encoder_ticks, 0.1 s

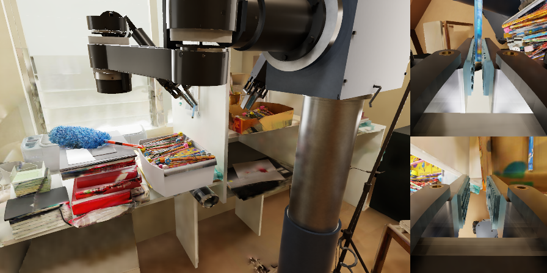R joints 17 64 -110 84 77 97, 354 -52 333, 41 21 -89, -11 -95 -28, 17. L joints -4 73 -37 52 -110 10, 409 161 356, -48 -42 -77, 45 63 -63, 6. Camera -302 599 517, 78 -54 -33, -57 -82 0
2242,2774,796,3001,2926,3147,17,2004,2884,1627,2635,792,2161,6

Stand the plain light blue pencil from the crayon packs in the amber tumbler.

2255,2752,740,2995,2910,3184,19,2004,2884,1627,2635,792,2161,1
